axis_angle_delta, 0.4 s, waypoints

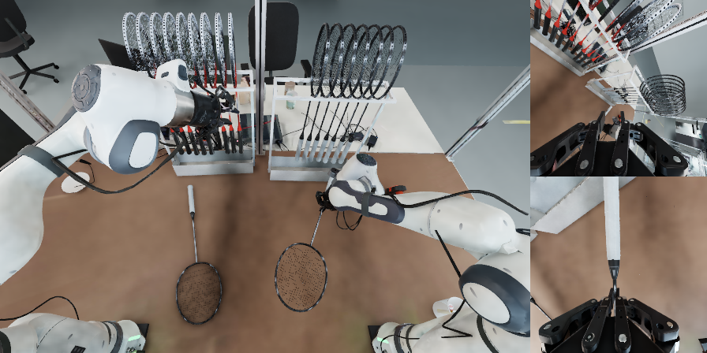R 492 -273 192, -2 19 -98, -40 -90 -16, 8. L 514 94 689, 60 -49 -63, 35 -54 76, 35. Camera 6 8 1116, 58 -2 -81, 1 -100 3

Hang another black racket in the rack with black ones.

right position: -0.4 7.1 18.8; rotation: 0.84 0.33 -0.43 32.1; gripper: 0.0
left position: -2.5 -0.4 2.0; rotation: -0.79 0.56 -0.26 31.2; gripper: 3.4
